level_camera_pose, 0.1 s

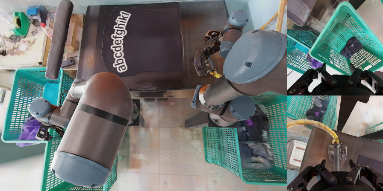R 363 883 485, 0 100 0, -96 0 -27, 87. L -551 849 41, -30 93 -23, 62 0 -78, 88. Camera 1036, -8 96 26, 100 8 0
R591721371500600500404500473087 L362712260470593477562500422088

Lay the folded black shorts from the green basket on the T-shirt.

L363713259471593477563500423088
